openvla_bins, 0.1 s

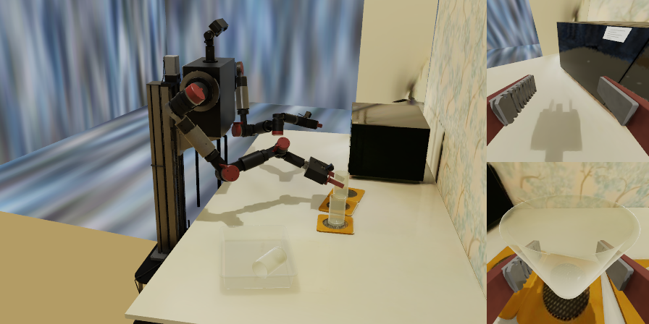R 415 85 2011, 90 43 -4, -20 34 -92, 62. L 360 -193 2402, 68 7 73, 69 26 -67, 70. Base. Head 0 48. Camera 890, 0 -94 -34

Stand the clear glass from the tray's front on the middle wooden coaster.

128 130 128 128 128 128 185 128 128 128 128 128 128 255 128 128 128 128 128
